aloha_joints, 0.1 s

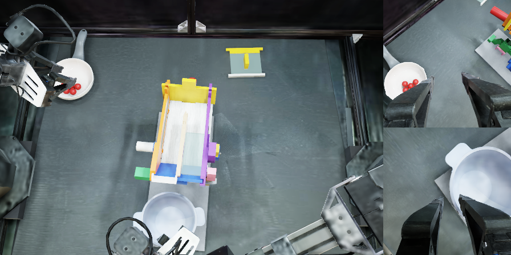R joints 26 37 -18 147 -66 -105, -150 59 73, 39 34 -86, 79 -60 12, 20. L joints 38 -43 53 5 35 -14, 182 256 204, 45 -53 -72, -68 -72 10, 37. Camera -173 -23 868, 35 2 -94, 2 -100 -1
[0.655, -0.745, 0.932, 0.085, 0.606, -0.249, 0.63, 0.453, 0.646, -0.318, 2.562, -1.158, -1.831, 0.34]

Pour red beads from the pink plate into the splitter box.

[0.810, -0.517, 0.908, 0.220, 0.532, -0.444, 0.63, 0.488, 0.578, -0.322, 2.553, -1.151, -1.829, 0.35]
